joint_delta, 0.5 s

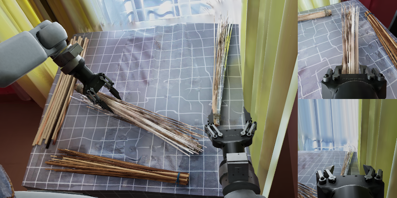R joints -101 71 20 126 11 -11 13, 438 -189 158, 97 8 -22, 8 -100 0, 78. L joints -7 -55 71 -45 -38 -20 81, 520 170 60, -30 -54 -78, -91 41 6, 49. Camera -11 -189 858, 55 25 -79, 13 -97 -21

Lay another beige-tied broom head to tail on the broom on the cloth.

R500500500500500500500501 L499475554542466462492459
